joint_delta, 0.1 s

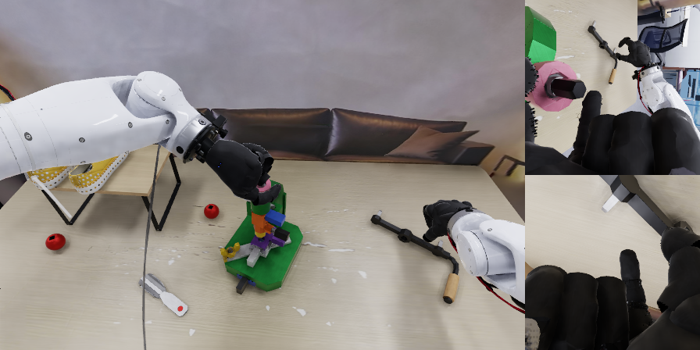R joints -46 -24 14 -80 -21 24 1, 517 -442 69, 13 17 -98, -80 59 0, 28, tips -44 -128 196, -23 -159 195, -42 -128 96, -29 -131 86, -8 -124 83. L joints -1 -58 13 -73 111 -7 71, 492 -12 292, 50 -37 -79, -59 -81 0, 52, tips -31 118 204, -19 180 192, -28 134 93, -16 135 89, 2 128 78. Camera 83 -17 686, 72 1 -69, 1 -100 -1

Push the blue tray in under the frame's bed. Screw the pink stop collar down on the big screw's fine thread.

R500500500500500500500502t501499500i500501500r500500500 L510463506572514544572503t500500500i500500500m500500500r500500500
